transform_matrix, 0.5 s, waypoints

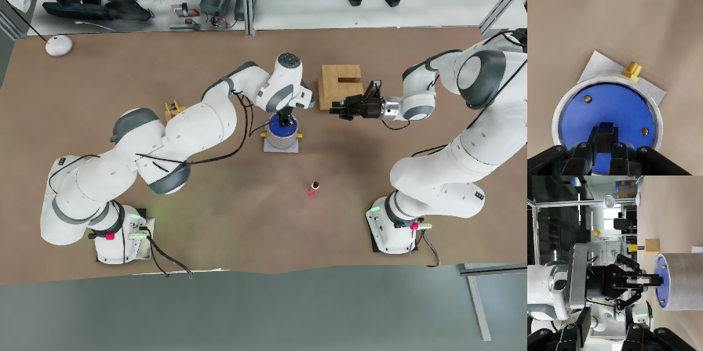R 368 -307 219, 4 100 0, 0 0 -100, 40. L 367 -119 128, 0 -1 -100, -90 -44 1, 17. Camera -260 -12 1160, 36 -2 -93, -4 -100 1
right matrix: 0.999 0.005 0.042 0.368 -0.042 0.001 0.999 -0.307 0.004 -1.000 0.001 0.219; gripper: 0.040
left matrix: 0.439 -0.898 0.000 0.367 -0.898 -0.439 -0.012 -0.119 0.011 0.006 -1.000 0.128; gripper: 0.017

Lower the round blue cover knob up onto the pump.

right matrix: 0.999 0.001 0.039 0.369 -0.039 -0.001 0.999 -0.307 0.001 -1.000 -0.001 0.218
left matrix: 0.432 -0.902 0.001 0.367 -0.902 -0.432 0.002 -0.120 -0.001 -0.002 -1.000 0.102; gripper: 0.000
